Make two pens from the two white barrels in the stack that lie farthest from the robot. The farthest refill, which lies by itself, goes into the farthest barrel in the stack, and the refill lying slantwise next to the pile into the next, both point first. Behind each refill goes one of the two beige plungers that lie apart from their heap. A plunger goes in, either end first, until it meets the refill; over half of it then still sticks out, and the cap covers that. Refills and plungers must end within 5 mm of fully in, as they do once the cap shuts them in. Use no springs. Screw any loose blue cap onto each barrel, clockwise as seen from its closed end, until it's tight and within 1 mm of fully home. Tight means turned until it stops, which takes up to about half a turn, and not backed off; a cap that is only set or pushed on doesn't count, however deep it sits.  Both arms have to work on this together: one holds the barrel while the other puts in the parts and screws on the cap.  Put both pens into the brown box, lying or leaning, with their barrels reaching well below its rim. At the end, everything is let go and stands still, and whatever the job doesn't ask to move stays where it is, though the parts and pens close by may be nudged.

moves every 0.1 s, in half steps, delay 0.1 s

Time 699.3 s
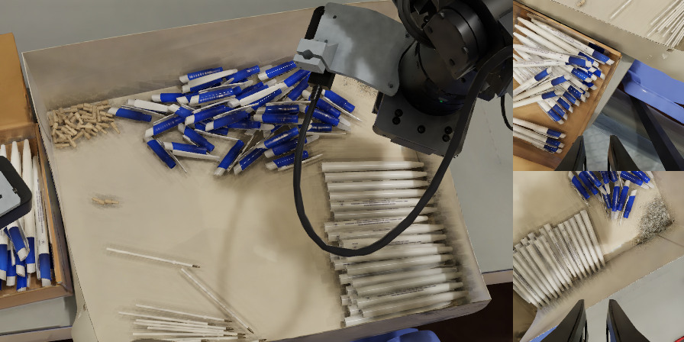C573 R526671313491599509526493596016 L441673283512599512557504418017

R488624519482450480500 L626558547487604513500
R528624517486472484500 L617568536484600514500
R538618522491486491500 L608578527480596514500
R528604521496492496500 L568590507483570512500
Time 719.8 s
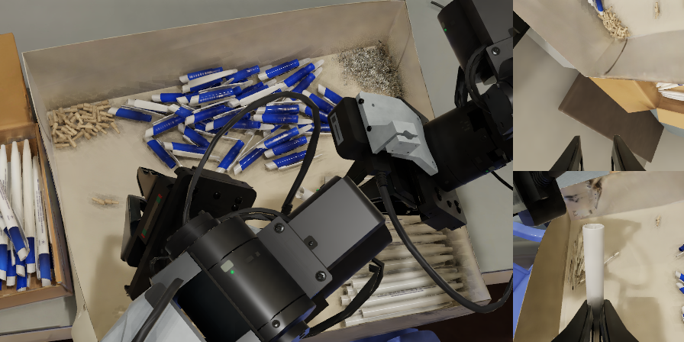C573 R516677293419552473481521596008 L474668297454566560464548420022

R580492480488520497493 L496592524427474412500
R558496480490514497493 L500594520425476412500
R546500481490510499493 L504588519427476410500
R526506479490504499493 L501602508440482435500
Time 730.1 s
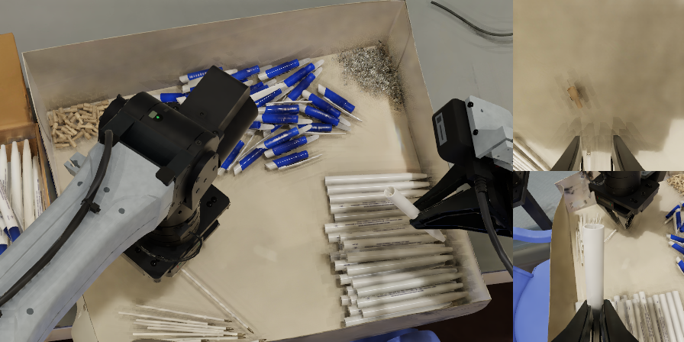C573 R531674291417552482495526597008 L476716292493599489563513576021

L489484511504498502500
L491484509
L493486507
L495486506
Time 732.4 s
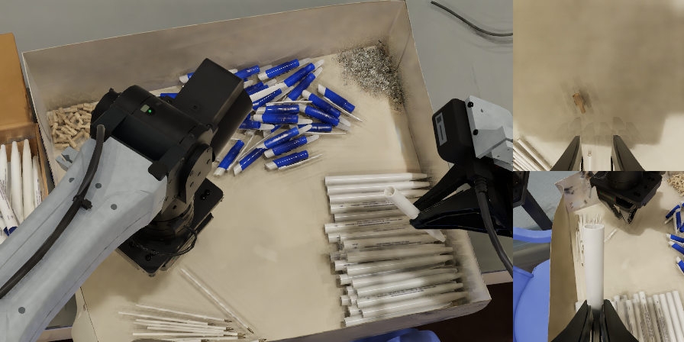C573 R531674291417552482495526597008 L474714293491599491562513578021

L479504506540488542500
L477508510549486551500
L470506515554484556500
L468502521555482554500
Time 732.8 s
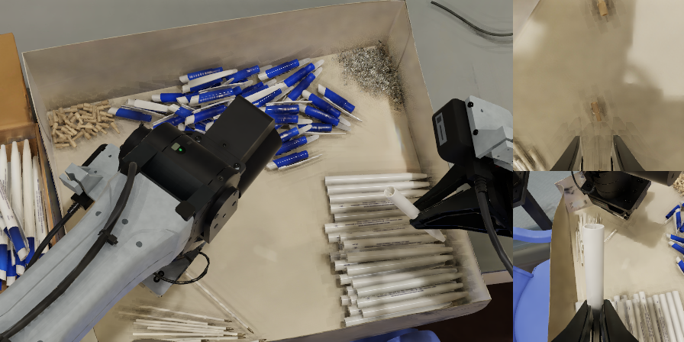C573 R531674291417552482495526597008 L471714292471596507557511581021

L465500523553482550500
L468502521544484541500
L470512513534488536500
L475526505521492526500
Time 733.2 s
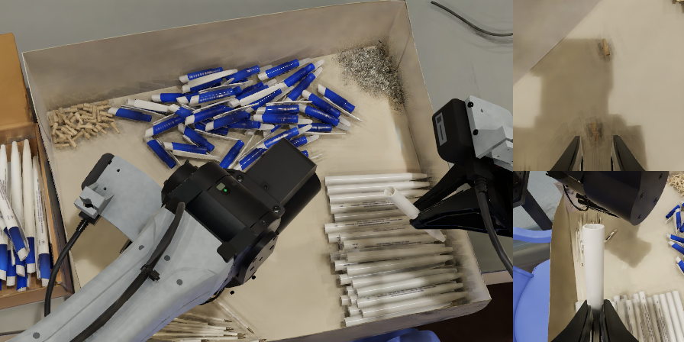C573 R531674291417552482495526597008 L469711295452584526550502586021

L480540500510494521500
L486550497502496516500
L490552495501498512500
L492552495499500510500
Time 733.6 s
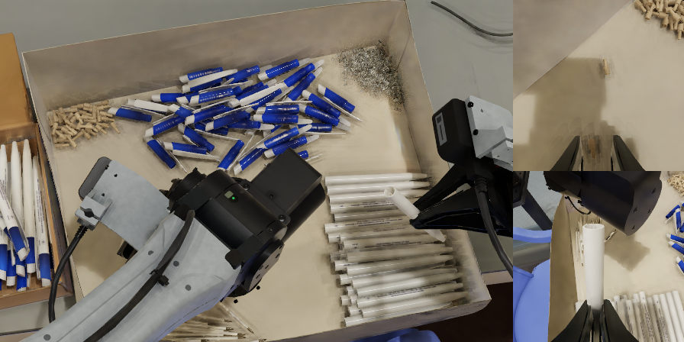C573 R531674291417552482495526597008 L467711296446579530547498588021

L495548493499500510500
L495544493497500510500
L495542493497500510500
L495542493497502510500
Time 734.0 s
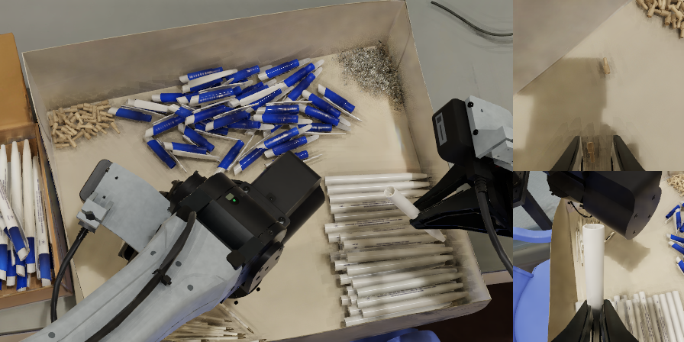C573 R531674291417552482495526597008 L467712296446578531547498588021

L495540493497502510500
L493540491495502510500
L493534491495500510500
L497522494497500506500
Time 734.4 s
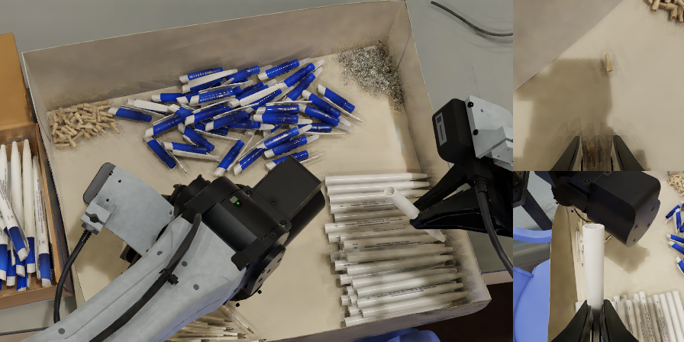C573 R531674291417552482495526597008 L466715296444577530548500588021

L498506498
hold
hold
hold
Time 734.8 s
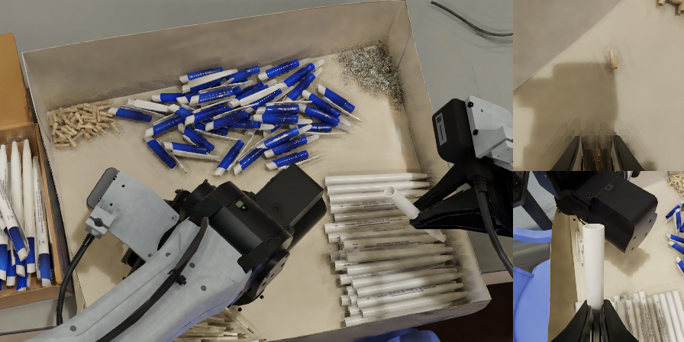C573 R531674291417552482495526597008 L466717295443576531548501588021

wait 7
L500504498498500500479
L502502498498500500479
L504504500498500498493
L504502500
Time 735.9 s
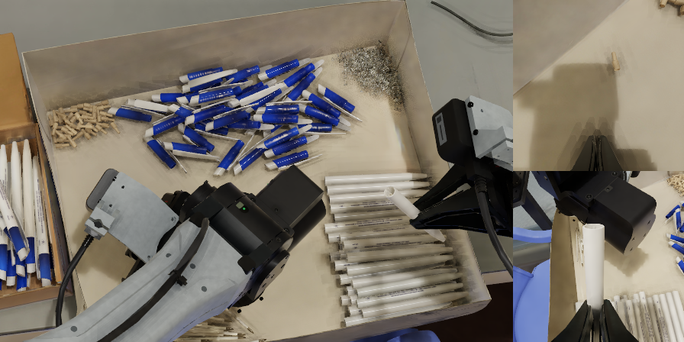C573 R531674291417552482495526597008 L466717295442576531548501588004

L504502500
L504502500
L504502500
L504502500
L508490501498508498497
L512476503500518498497
L525476511500552498497
L539476516500584496497
L556478522502612496497
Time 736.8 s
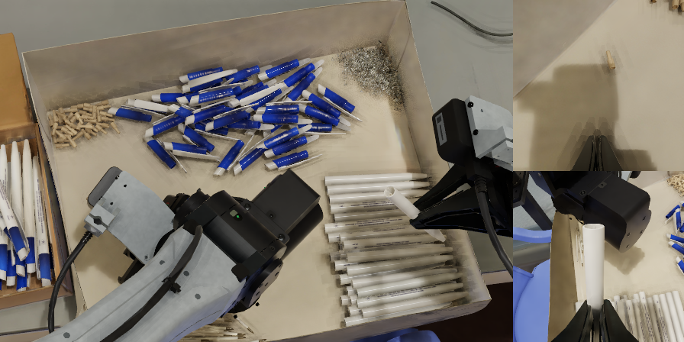C573 R531674291417552482495526597008 L466717295446576536558503581004

L573476536505628494497
L586476545507634493497
L597474548507636491497
L598474546507628489497
